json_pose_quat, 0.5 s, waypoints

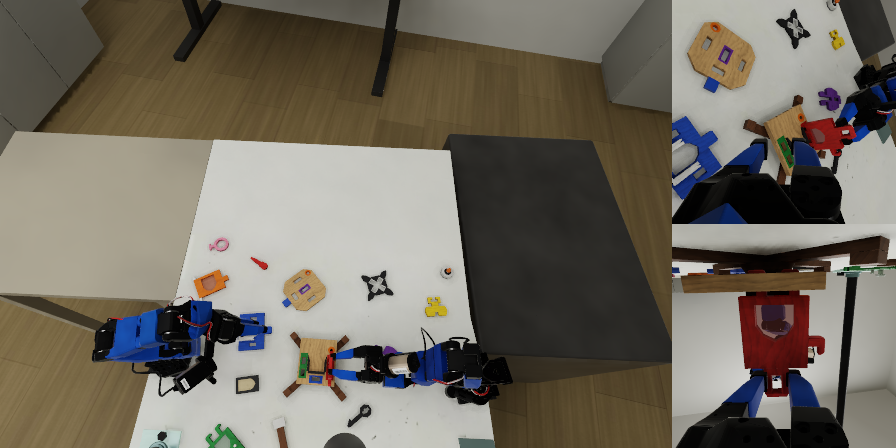R -12 -29 95, -2 100 0, -100 -2 3, 19. L 41 127 145, 18 -71 -68, -38 -69 62, 23. Camera -90 -19 824, 47 2 -88, 8 -100 2
{"right": {"position": [-0.012, -0.029, 0.095], "rotation": [0.489, -0.497, 0.503, 0.510], "gripper": 0.019}, "left": {"position": [0.041, 0.127, 0.145], "rotation": [0.366, 0.905, -0.147, 0.161], "gripper": 0.023}}

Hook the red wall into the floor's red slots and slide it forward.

{"right": {"position": [-0.015, -0.029, 0.088], "rotation": [0.492, -0.498, 0.502, 0.508], "gripper": 0.000}, "left": {"position": [0.041, 0.127, 0.146], "rotation": [0.367, 0.903, -0.151, 0.163], "gripper": 0.024}}
